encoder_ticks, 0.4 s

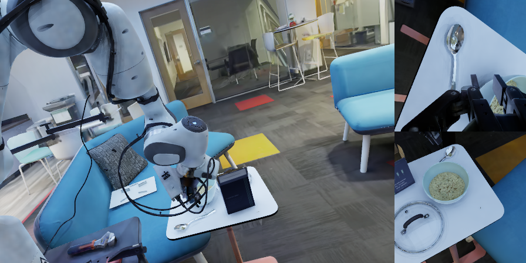R joints -6 38 34 -135 32 162 -24, 377 295 114, -24 42 -87, -17 87 47, 21. Camera 362 -460 601, 15 93 -32, 93 -24 -28
1975,2484,2429,510,2411,3895,1776,21

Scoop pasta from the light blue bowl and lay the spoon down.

1965,2465,2437,491,2426,3897,1782,21
